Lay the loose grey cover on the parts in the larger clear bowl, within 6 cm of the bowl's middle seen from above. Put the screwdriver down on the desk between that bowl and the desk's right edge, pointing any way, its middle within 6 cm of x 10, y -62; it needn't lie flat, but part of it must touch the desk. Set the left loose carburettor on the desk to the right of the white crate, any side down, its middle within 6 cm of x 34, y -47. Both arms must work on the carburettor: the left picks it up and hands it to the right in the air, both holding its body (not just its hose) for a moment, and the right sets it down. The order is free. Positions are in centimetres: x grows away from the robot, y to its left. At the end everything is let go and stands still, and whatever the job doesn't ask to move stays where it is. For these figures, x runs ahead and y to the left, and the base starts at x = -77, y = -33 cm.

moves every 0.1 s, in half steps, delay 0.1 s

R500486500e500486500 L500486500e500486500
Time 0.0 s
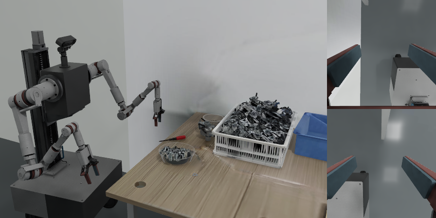C520 R403737626527596492470500405078e325724635 L485733809501600499471499404079e427711834 E500532

R499472498e498472501 L501470502e501472502
R499466498e498464501 L501464502e501464502
R502466499e498464501 L503464501e500464500
R502466499e500464500 L503464501e500464500
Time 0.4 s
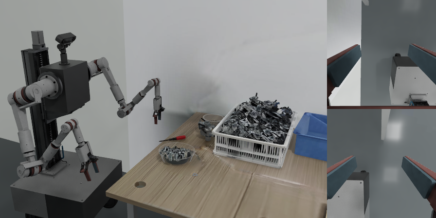C520 R403731626527596492470500405078e325719635 L485727809501600499471499404079e427706834 E500532

R500466500e497466499 L500464500e501466502
R500466500e497466499 L500466500e501466502
R500466500e498466501 L501464502e500466500
R500466500e498466501 L501464502e500464500
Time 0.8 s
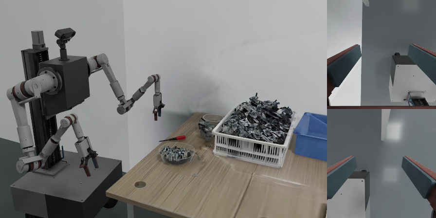C520 R403723626527596491470500405078e325711635 L485719809501600499471499404079e427698834 E500532

R500468500e498466501 L502464499e500464500
R499466498e498466501 L503464501e501464502
R499466498e498466501 L501464502e501466502
R500466500e498466501 L501464502e500466500
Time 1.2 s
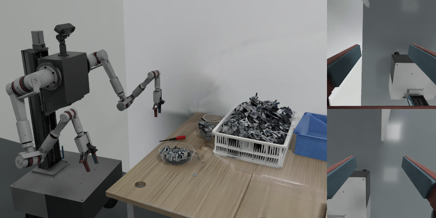C520 R403716626527596491470500405078e325704635 L485712809501600499471499404079e428691834 E500532

R500466500e498466501 L501466502e500466500
R500466500e497464499 L500464500e501464502
R500468500e497464499 L500464500e501464502
R501466497e498466501 L503464501e500464500
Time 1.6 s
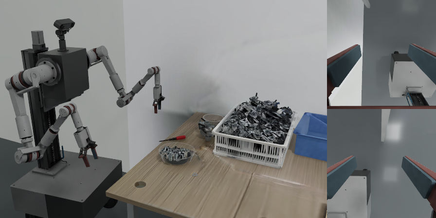C520 R403710626527596491470500405078e325698635 L485706809501600499471499404079e428685834 E500532

R499466498e500466500 L503464501e500464500
R500466500e498466501 L501464502e500466500
R500466500e498466501 L501464502e501466502
R500466500e498464501 L500464500e501464502
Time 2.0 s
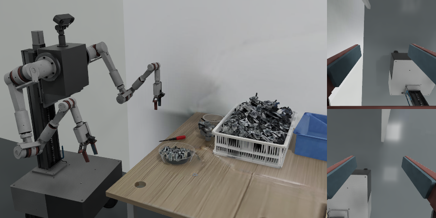C520 R403702626527596491470500405078e325690635 L485698809501600499471499404079e428677834 E500532

R502466499e498464501 L500466500e500464500
R500466500e498466501 L503464501e500464500
R499466498e497466499 L503464501e503464501
R499466498e497466499 L501464502e501466502
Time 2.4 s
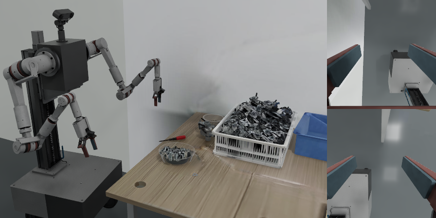C520 R403695626527596491470500405078e325683635 L485691809501600499471499404079e427670834 E500532

R500466500e498466501 L501464502e500466500
R500468500e498466501 L500464500e500464500
R500468500e498466501 L500464500e501464502
R499466498e500464500 L503464501e501464502
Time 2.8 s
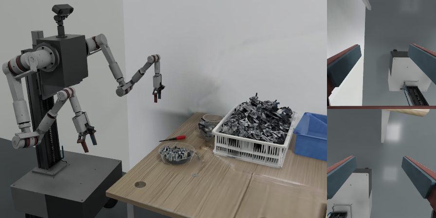C520 R403688626527596491470500405078e325677635 L485684809501600499471499404079e428664834 E500532

R501472497e500472500 L503472501e500472500
R502488499e500486500 L501486502e500486500
Re494494502 Le496494501
Re492494503 Le496496501
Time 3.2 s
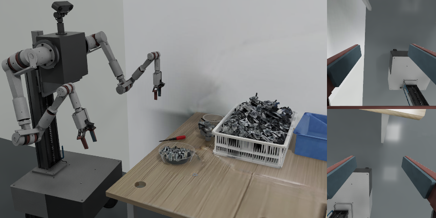C520 R403686626527596491470500405078e326675635 L485682809501600499471499404079e428661834 E500532

Re492494503 Le496496501
Re492494503 Le496496501
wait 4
B505500499
B510500499
B515500500
B518500500
B519500500
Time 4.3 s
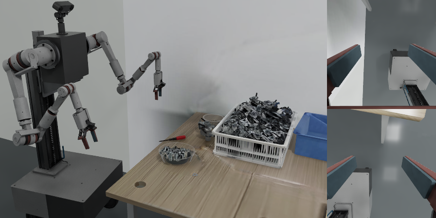C520 R406686625527596491470500405078e328675634 L488682808501600499471499404079e430661833 E500532

B519500500
B519500500
B519500500
B519500500
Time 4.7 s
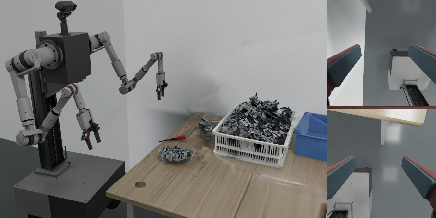C520 R410686624527596491470500405078e332675632 L492682807501600499471499404079e435661832 E500532

B519500500
B519500500
B519500500
B520500500
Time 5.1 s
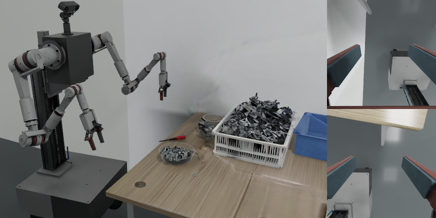C520 R415686622527596491470500405078e337675631 L497682805501600499471499404079e440661830 E500532

B520500500
B520500500
B519500500
B519500500
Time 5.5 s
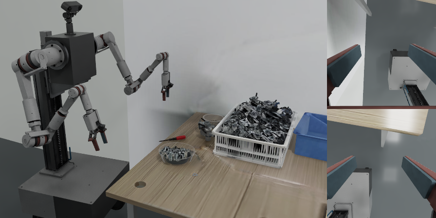C520 R420686621527596491470500405078e342675629 L502682804501600499471499404079e445661829 E500532

B519500500
B519500500
B519500500
B519500500
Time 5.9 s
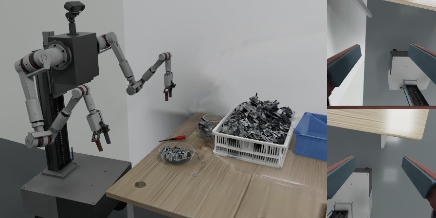C520 R424686619527596491470500405078e346675628 L506682802501600499471499404079e449661827 E500532

B519500500
B519500500
B519500500
B519500500
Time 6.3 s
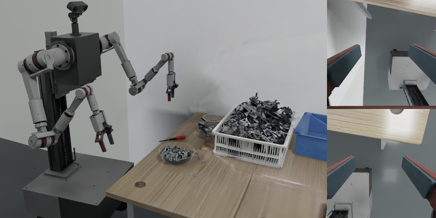C520 R428686618527596491470500405078e350675626 L510682801501600499471499404079e453661826 E500532

B520500500
B520500500
B520500500
B519500500
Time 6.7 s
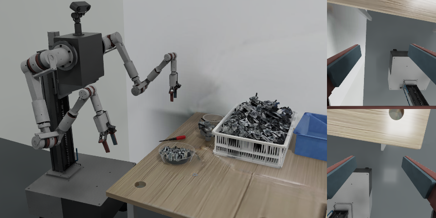C520 R433686616527596491470500405078e355675625 L515682799501600499471499404079e458661824 E500532

B519500500
B519500500
B519500500
B519500500
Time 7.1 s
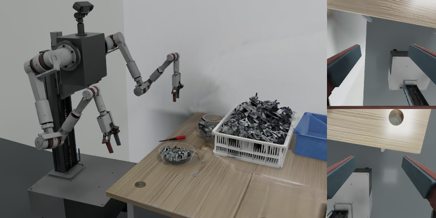C520 R438686615527596491470500405078e360675623 L520682797501600499471499404079e463661823 E500532

B519500500
B519500500
B519500500
B519500500
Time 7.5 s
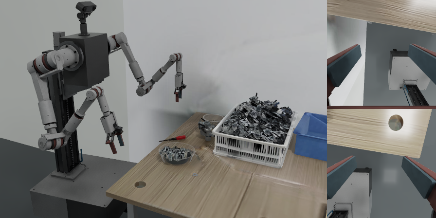C520 R443686613527596491470500405078e365675622 L525682796501600499471499404079e467661821 E500532

B520500500
B520500500
B520500500
B519500500
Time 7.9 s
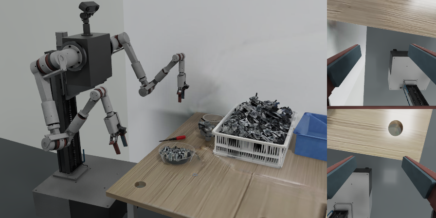C520 R447686612527596491470500405078e369675620 L529682795501600499471499404079e471661820 E500532

B519500500
B519500500
B519500500
B519500500
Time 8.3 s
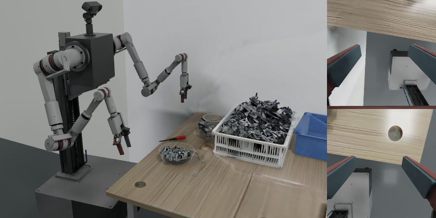C520 R451686610527596491470500405078e373675619 L533682793501600499471499404079e476661818 E500532

B519500500
B519500500
B519500500
B519500500
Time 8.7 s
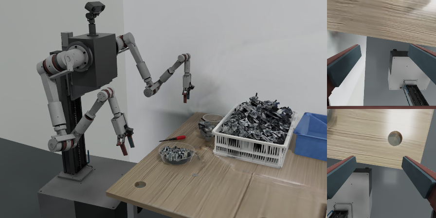C520 R456686609527596491470500405078e378675617 L538682792501600499471499404079e480661817 E500532

B519500500
B520500500
B515500500
B510500500
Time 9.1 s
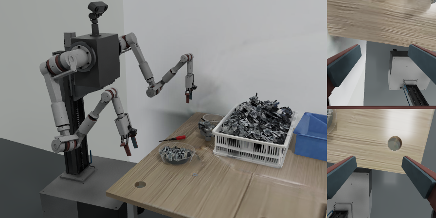C520 R460686607527596491470500405078e382675616 L542682790501600499471499404079e484661815 E500532

B505500500
hold
hold
E500613
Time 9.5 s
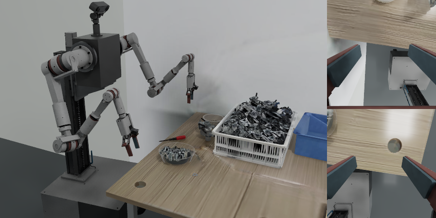C520 R461686607527596491470500405078e383675615 L543682790501600499471499404079e486661815 E500540

E500613
E500566
E500516
hold
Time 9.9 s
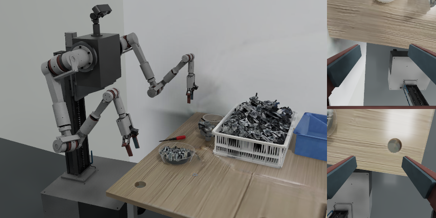C520 R461686607527596491470500405078e383675615 L543682790501600499471499404079e486661815 E500554

hold
R511502501501498502465
R524506503501496502465
R554512505500494506474
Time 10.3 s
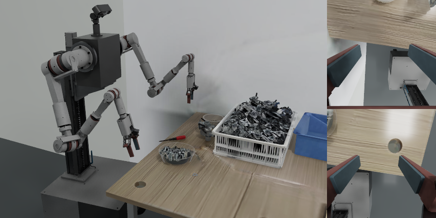C520 R465687607525596492471500404046e389673615 L543682790501600499471499404079e486661815 E500554

R578520506501490510493
R602524508501486510500
R616528507502486512500
R620526510502486512500
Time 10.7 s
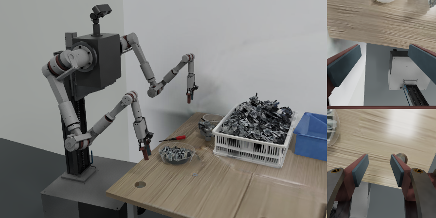C520 R487693608517598495481499402041e405668615 L543682789501600499471499404079e486661815 E500554

R620526510502484512500
R620528510503484514500
R619526508503486514500
R615526510502486512500
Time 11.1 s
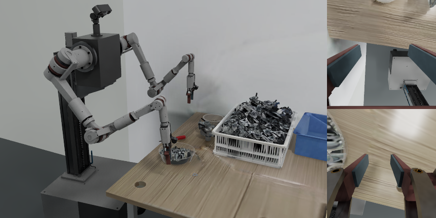C520 R513700610508600499492499400041e427655617 L543682789501600499471499404079e486661815 E500554

R611526509502486512500
R592518509501488510500
R574512507501490508500
R550506504502494506500
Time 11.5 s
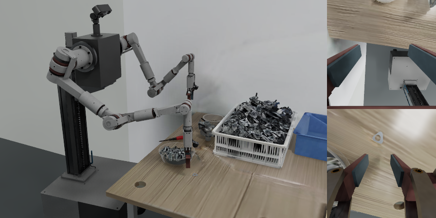C520 R531705611501600500501500400041e442643619 L543682790501600499471499404079e486661815 E500554

R529502505
R513500502
hold
hold
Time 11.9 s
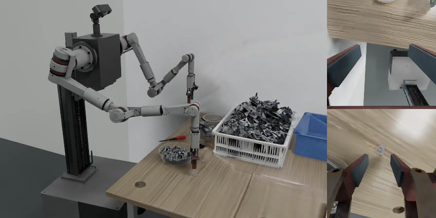C520 R535705612500600500501500400041e448636620 L543682790501600499471499404079e486661815 E500554

hold
R503510501498498501500
R506518500
R507530502
R509540501
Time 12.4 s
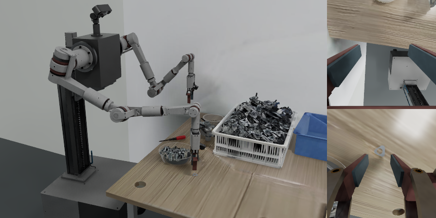C520 R536711612500600500502500400041e449635621 L543682790501600499471499404079e486661815 E500554

R505538503
R503530501
R500522500
R500518500
